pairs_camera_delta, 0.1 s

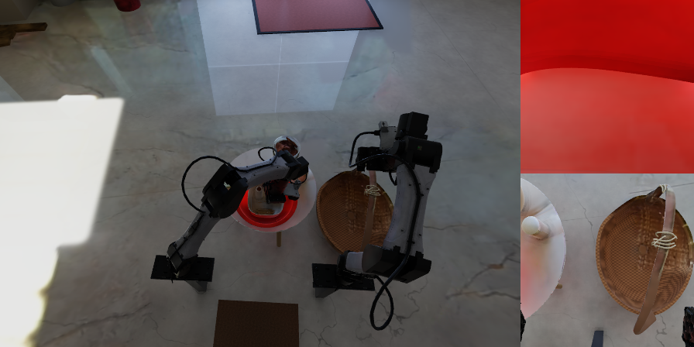R 344 -35 819, -1 4 100, 100 5 1, 94. L 36 104 1060, -23 53 81, 14 85 -52, 13. Camera 998, 1 -52 -85

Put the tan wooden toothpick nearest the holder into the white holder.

R: position x=+0 y=+0 z=+0 | L: position x=+1 y=-4 z=-7 rotation rx=+0.0 ry=+0.1 rz=+0.1 grip=-13
